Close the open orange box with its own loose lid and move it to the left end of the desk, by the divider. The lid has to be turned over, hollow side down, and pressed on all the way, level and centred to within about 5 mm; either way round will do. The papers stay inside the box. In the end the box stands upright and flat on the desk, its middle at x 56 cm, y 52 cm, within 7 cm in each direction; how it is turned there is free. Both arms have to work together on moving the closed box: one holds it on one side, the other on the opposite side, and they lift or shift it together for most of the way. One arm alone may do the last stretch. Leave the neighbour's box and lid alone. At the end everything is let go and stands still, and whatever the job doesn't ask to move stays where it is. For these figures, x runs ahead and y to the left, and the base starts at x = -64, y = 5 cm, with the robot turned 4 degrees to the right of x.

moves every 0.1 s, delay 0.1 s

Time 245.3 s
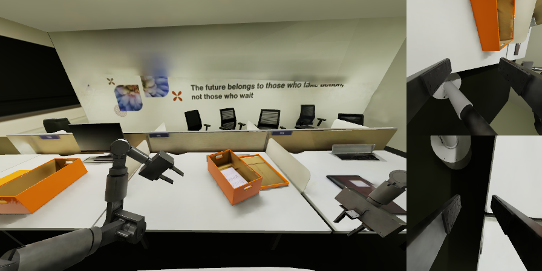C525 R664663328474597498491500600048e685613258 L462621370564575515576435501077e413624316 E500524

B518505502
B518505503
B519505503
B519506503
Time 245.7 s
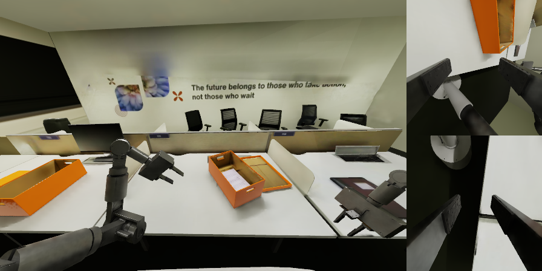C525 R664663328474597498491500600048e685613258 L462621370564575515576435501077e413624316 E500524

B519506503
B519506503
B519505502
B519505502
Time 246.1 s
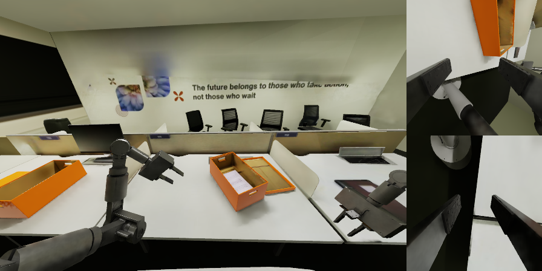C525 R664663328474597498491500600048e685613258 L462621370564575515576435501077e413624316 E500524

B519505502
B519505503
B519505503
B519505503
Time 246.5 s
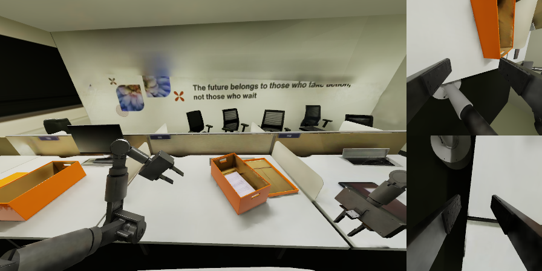C525 R664663328474597498491500600048e685613258 L462621370564575515576435501077e413624316 E500524

B519505503
B518505502
B518505502
B518505502
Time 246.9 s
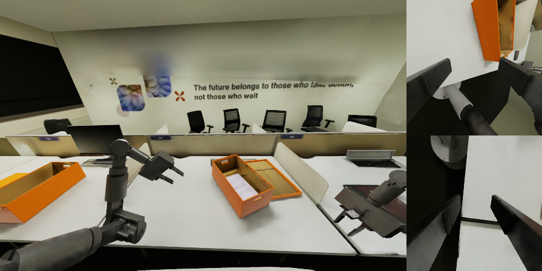C525 R664663328474597498491500600048e685613258 L462621370564575515576435501077e413624316 E500524

B519505503
B519505503
B519505503
B519505503
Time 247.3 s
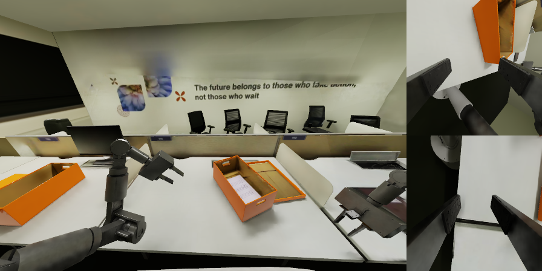C525 R664663328474597498491500600048e685613258 L462621370564575515576435501077e413624316 E500524

B519505503
B519505502
B519505502
B519505502
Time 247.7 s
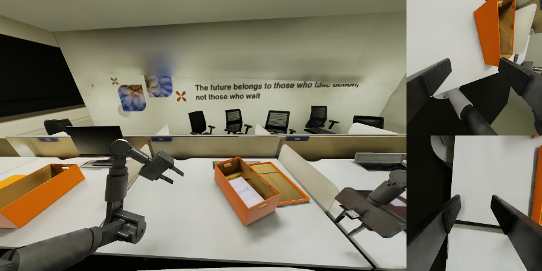C525 R664663328474597498491500600048e685613258 L462621370564575515576435501077e413624316 E500524

B519505503
B519505503
B519505503
B519505503
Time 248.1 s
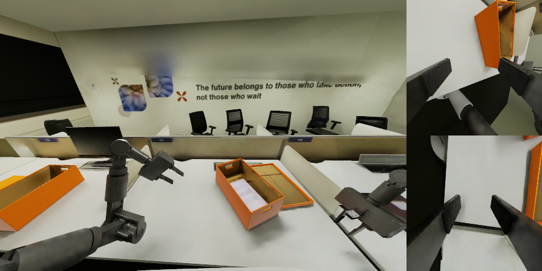C525 R664663328474597498491500600048e685613258 L462621370564575515576435501077e413624316 E500524

B519505502
B518505503
B518506503
B518506503
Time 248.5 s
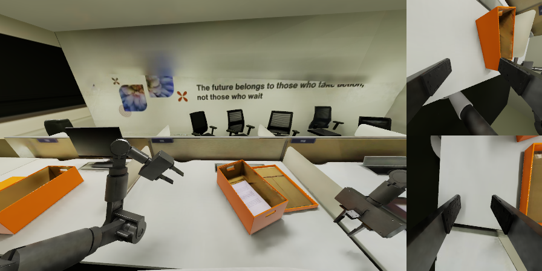C525 R664663328474597498491500600048e685613258 L462621370564575515576435501077e413624316 E500524

B519505502
B519505502
B519505503
B519505503
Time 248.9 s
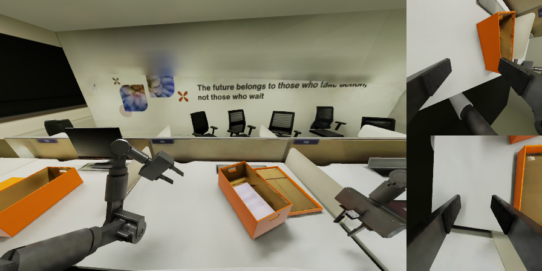C525 R664663328474597498491500600048e685613258 L462621370564575515576435501077e413624316 E500524

B519505503
B519505503
B519505502
B519505502
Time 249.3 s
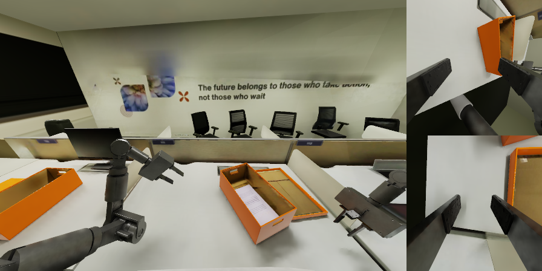C525 R664663328474597498491500600048e685613258 L462621370564575515576435501077e413624316 E500524

B519505502
B519505503
B519505503
B519505503
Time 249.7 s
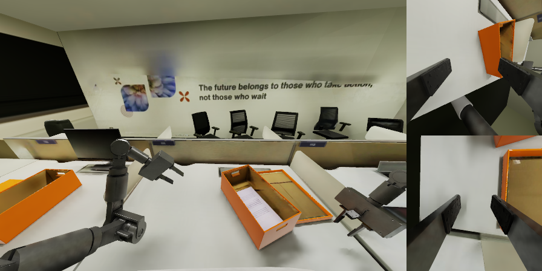C525 R664663328474597498491500600048e685613258 L462621370564575515576435501077e413624316 E500524

B518505503
B518505503
B518505502
B519505502
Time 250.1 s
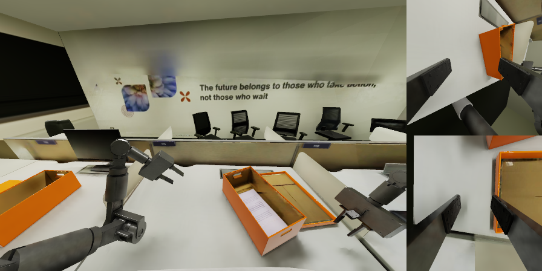C525 R664663328474597498491500600048e685613258 L462621370564575515576435501077e413624316 E500524

B519505502
B519505503
B519505503
B519505503
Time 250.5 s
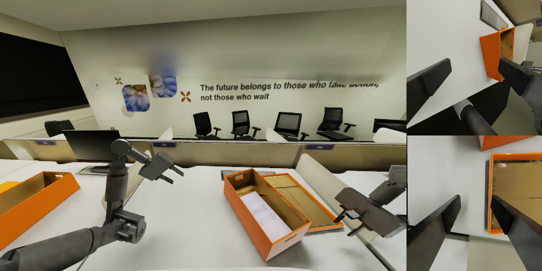C525 R664663328474597498491500600048e685613258 L462621370564575515576435501077e413624316 E500524

B519505503
B519505503
B519505503
B519505502
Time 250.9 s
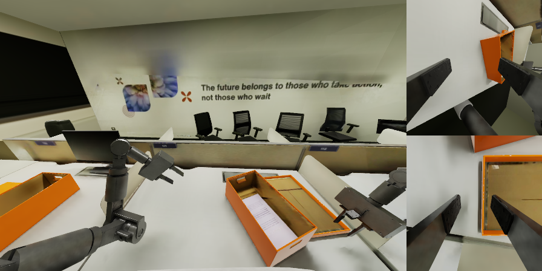C525 R664663328474597498491500600048e685613258 L462621370564575515576435501077e413624316 E500524

B519505502
B519505503
B514504502
B509503501
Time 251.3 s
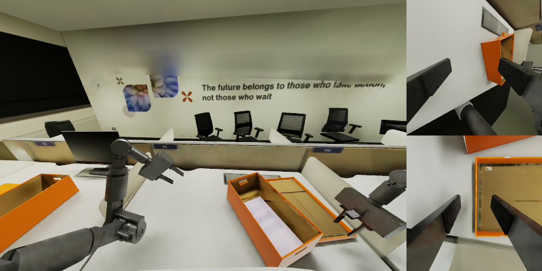C525 R664663328474597498491500600048e685613257 L462621370564575515576435501077e413624315 E500524

hold
hold
hold
hold
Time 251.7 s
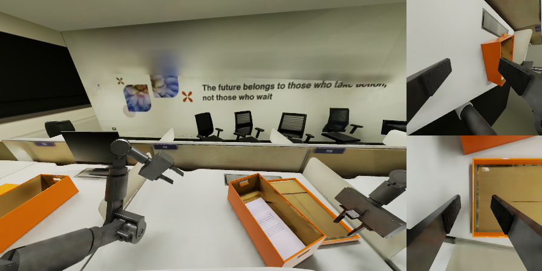C525 R664663328474597498491500600048e685613258 L462621370564575515576435501077e413624316 E498526

E429578
E428578
E471536
hold
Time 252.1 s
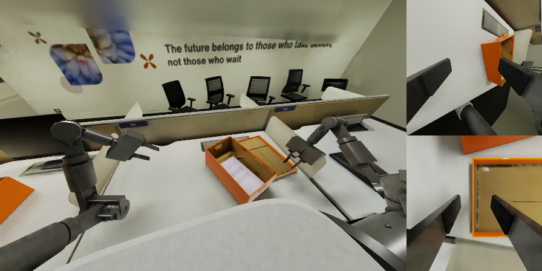C540 R637659364475597491467500594048e674609301 L430617354558575530574435520077e396621289 E486539

hold
hold
R501504500
R502508499
R503519498
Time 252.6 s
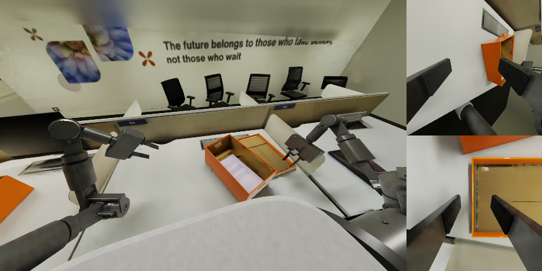C540 R636660364475597492466500594048e674609301 L430617354558575531574435520077e396621289 E486540

R505528498
R505532497500500500495
R505532496500500500495
R504523497
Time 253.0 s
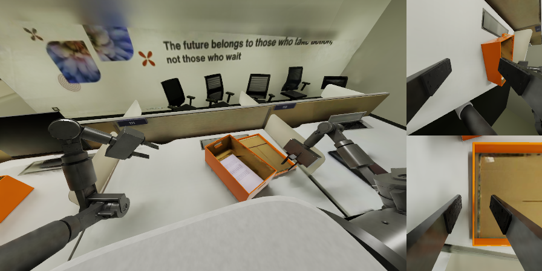C540 R638671364475597492466499594044e675611297 L430617354558575531574435520077e396621289 E486540

R502514498
R501506499
hold
hold
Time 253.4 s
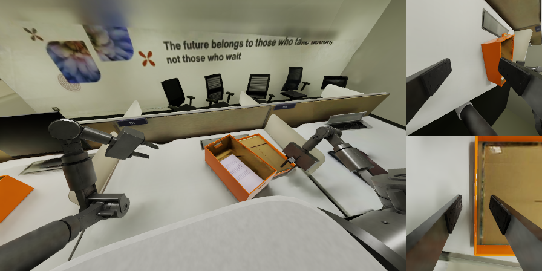C540 R639677363475597492466499594043e675613295 L430617354558575531574435520077e396621289 E486540

hold
R499503500
R499505500
R499511499500500499495
R499515499500501499495
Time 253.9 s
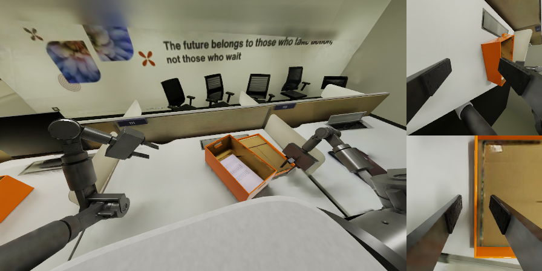C540 R639679363476597492466499594042e675613295 L430617354558575531574435520077e396621289 E486540

R499516499500501500494
R500515499500500500495
R500511499
R500507500
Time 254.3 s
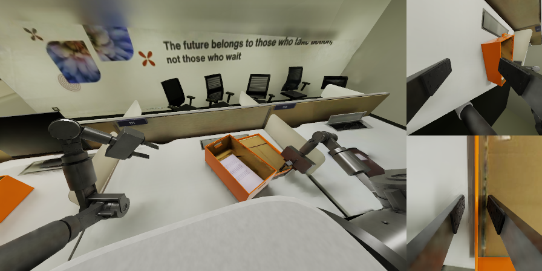C540 R639685363476597492467499594035e674615294 L430617354558575531574435520077e396621289 E486540

R500503500500500500465
R500501500500500500465
R500500500500500500484
hold
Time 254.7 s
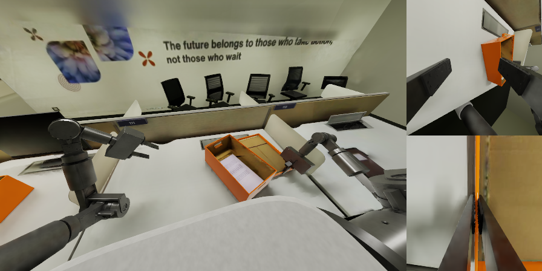C540 R639686363476597492467499594003e674615294 L430617354558575531574435520077e396621289 E486540

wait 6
R500494500 L500498502500499499500
R499489501501500501497 L501496503501499498500
R499478502503500501497 L503492506502500496500e487500499
R499468503504500501497 L505488509502500494500e483499499
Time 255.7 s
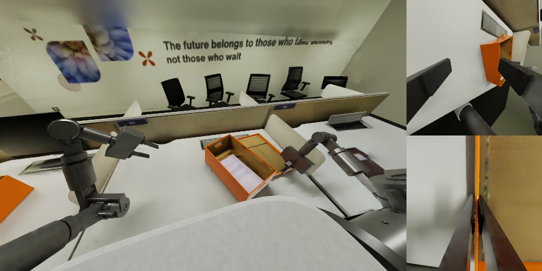C540 R638684363475597493467499594003e675615294 L431616355560574532572433519077e396621289 E486540

R500456504505500502497 L505484513502499492500
R499448505506500502497 L507481515503499490500
R499443506507500502497 L508479516504499489500
R499441506508499502497 L509478517504498489500e490499499
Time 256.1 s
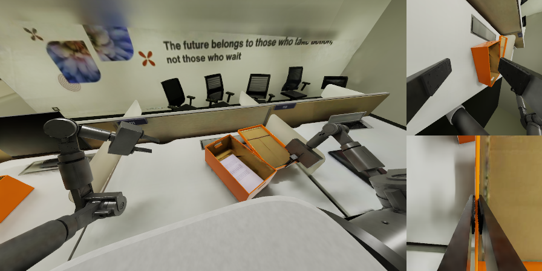C540 R637665364472596500467490594003e678609293 L433609360568564535563424518077e392620289 E486540

R497442507508500502497 L508477517504498489500e486499498
R495443507508500502497 L506479517504499489500
R483451514509499503497 L509479516501499487500
R472459520510500504497 L510479515498498487500
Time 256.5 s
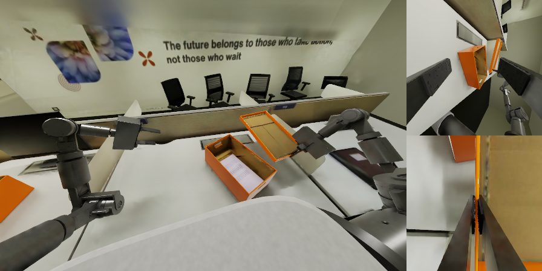C540 R635641367469594511468479592003e681603295 L436600368577550540548414514077e390619288 E486540

R458470527512500504497 L511480514492498486500e495493504
R448479533513499504497 L512482512488498484500e491492504
R442487535512498505497e471522530 L510485510485497484500
R441491535512499505497 L511486508482497484500
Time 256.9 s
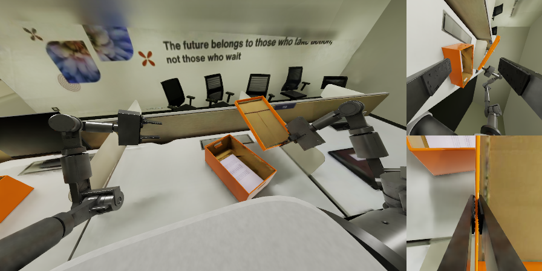C540 R616630379463589526469462587003e674607304 L441593373585537537528408528077e390617290 E486540

R440494534512499505497 L513486508480498484500
R440494533513499504497 L513486508480499484500e497493504
R438493529514499504497 L513486507479498483500e494496502
R436493525514499505497 L512487508478497483500
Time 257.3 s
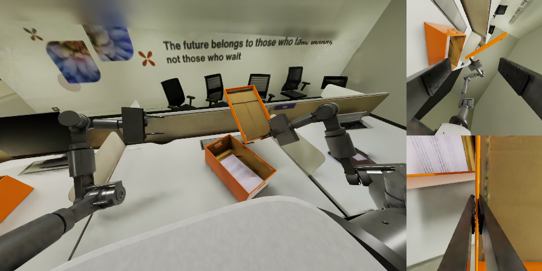C540 R591628393457580542472444578003e661615314 L446587377592525531504416555077e393614293 E486540

R437495518514499506497 L513487508478498483500
R433494513516498506497 L514486508478498482500
R432494507517499506497 L513486508478498482500e502504497
R431494502518499506497 L513487508478498482500e499507495
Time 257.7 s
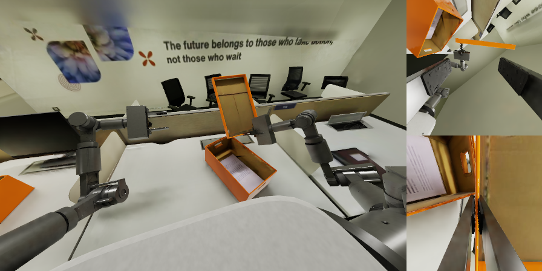C540 R564624400450564558477426563003e648625317 L452581380595509529481441579077e397613293 E486540

R431495499518498506497 L512489508477498482500
R431495498518498507497 L513488508477498482500
R431494497518499507497e453535482 L514486508478497482500e509511493
R431494496518499507497e449534479 L513487509478497482500e505514491
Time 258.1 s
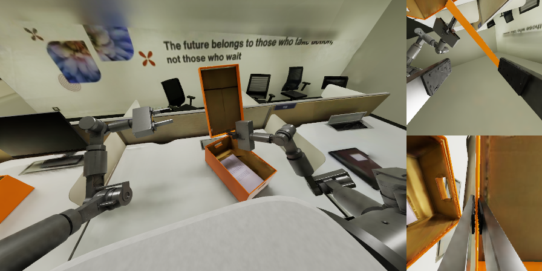C540 R535622400444541572485410540003e633638313 L457575384594493532467479592077e400616292 E486540

R439495496516499506497 L511490507480498484500
R447496497513499505497 L510491506483498486500
R463497498509499504497 L507494504489499491500e497508494
R476497498506499503497 L505496503493500495500e484507495
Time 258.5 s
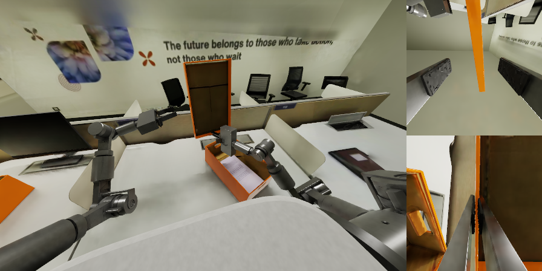C540 R512621399441520578492402520003e616649305 L462571387590482539463512592077e404621289 E486540

R490499499 L501499502496500498500
R497500499
hold
hold
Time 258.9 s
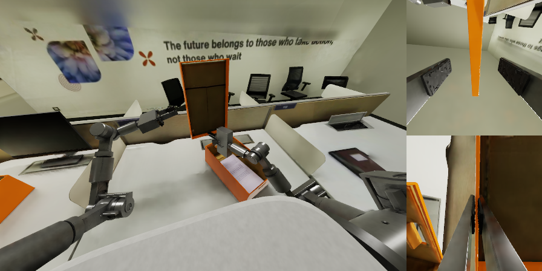C540 R508621398440517578494401516003e613651303 L463571388590481540463517591077e401622288 E486540

hold
L506499502
L511498505500499499500
L522496510501499499491e499496503
L531495514501499499491e497492506
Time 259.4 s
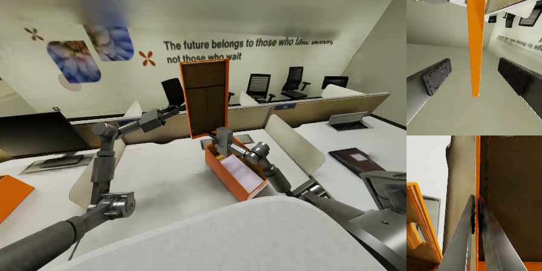C540 R508621398440517578494401516003e613651303 L466570389589480540463518591074e403621289 E486540

L530497513500500499485
L527497511500500499487
L519498507500500500490e496493505
L512499504500500500494e486494504
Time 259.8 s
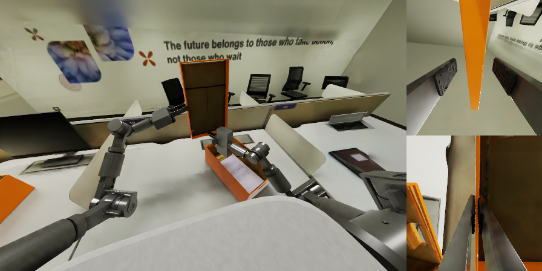C540 R508621398440517578494401516003e613651303 L478569394589478541463518591056e404619291 E486540

L504500503500500500460
L501500501500500500460
L500499500500500500465
L500499500500500500473
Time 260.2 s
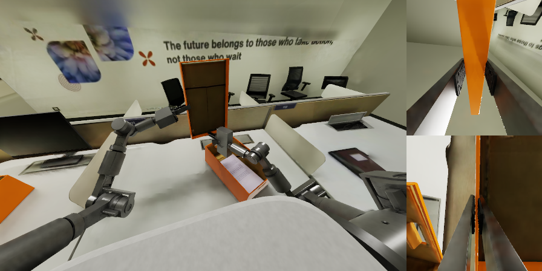C540 R507621398440517578494401516003e613651303 L480569396589478541463518591027e401617292 E486540

L500500500500500500473
L500500500500500500473
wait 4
R500499500500500500514
hold
R500500500500500500496
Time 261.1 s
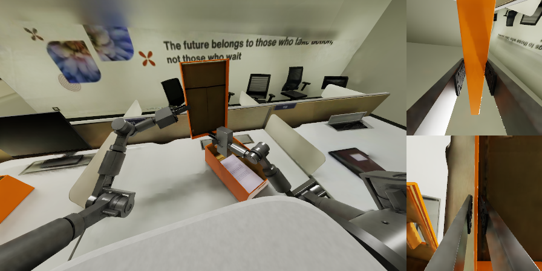C540 R507620398440516578494401516013e613651303 L480569396589479541463518591027e401617292 E486540

R500500500500500500490
hold
hold
hold
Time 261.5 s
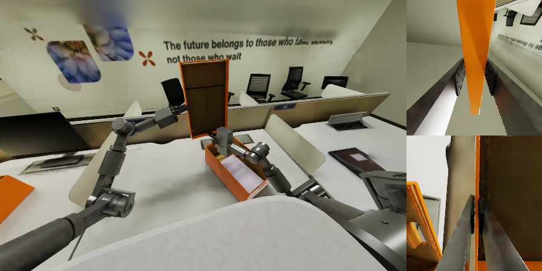C540 R508621398440517578494401516004e613651303 L480569396589478541463518591027e401617292 E486540

hold
R500499500500500500509
R501499499500500500509
R504498495500500500514 Le486498501
R506498491500500500511 Le482497501
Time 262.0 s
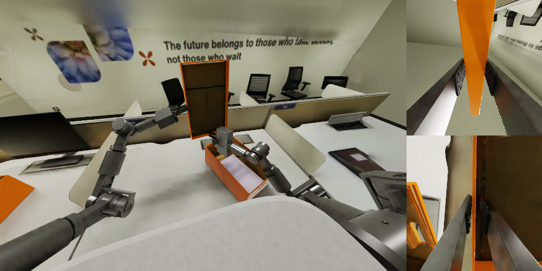C540 R507620398440516578494401515016e613651303 L480570396589479541463519591027e401617292 E486540

R513498488499500499509 L500500499502500501490
R520498486498499499505 L503500498503500502490
R529498487495497499505 L506501495506500505490
R537498489493496499500e541487500 L509503492510500507490e483495502
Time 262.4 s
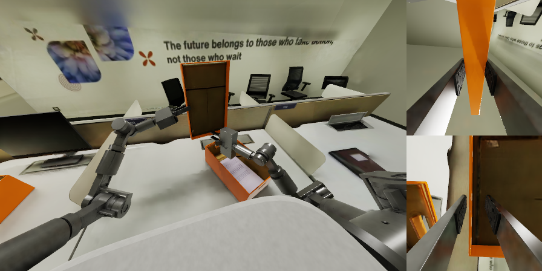C540 R513618392438518577493402518030e620649302 L480570395589480540462514591027e397617292 E486540

R546498495491494499508e552477504 L512503489515500509490e482494503
R550501499489492498506 L513505488518500511490
R554499503488492497508 L515505486519501512490
R555499504487492498507 L517506484520501513490
